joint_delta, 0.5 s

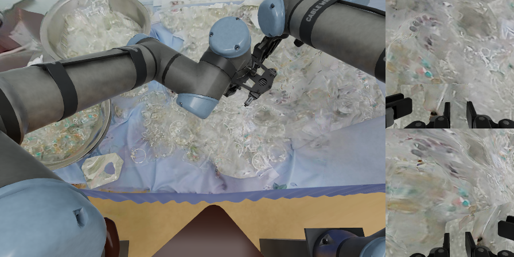R joints -67 -113 -92 -73 110 156, 551 -190 128, -27 26 -93, -67 65 37, 22. L joints -125 -115 -100 -33 87 96, 486 -134 124, 28 -25 -93, -69 62 -38, 22. Camera 65 17 766, 39 -1 -92, -1 -100 1

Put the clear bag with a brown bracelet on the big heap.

R494498500498500492500 L496490513500502496499
